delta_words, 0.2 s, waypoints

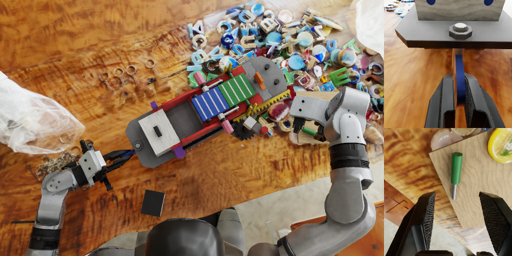R 298 762 174, 6 100 -2, 36 0 93, 42. L -153 804 122, 84 29 46, 48 0 -88, 7. Camera 846, 0 97 23, 100 0 0

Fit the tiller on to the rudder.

R right 0 open 1 L up 8 away 1 tipaway 0 close 7
